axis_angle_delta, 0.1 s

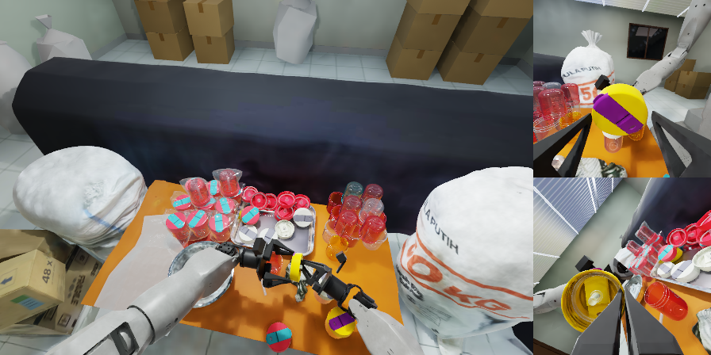R 455 -47 210, 59 80 12, 53 -27 -80, 4. L 436 -8 233, -25 -96 14, -96 26 7, 89. Base. Camera 158 60 965, 66 1 -75, 0 -100 0

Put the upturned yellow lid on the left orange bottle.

right position: 0.0 0.0 0.0; rotation: -0.95 -0.03 0.30 0.1; gripper: 0.0
left position: 0.0 -0.4 0.1; rotation: -0.37 -0.62 0.69 0.1; gripper: 9.0
base: 0.0 0.0 0.0
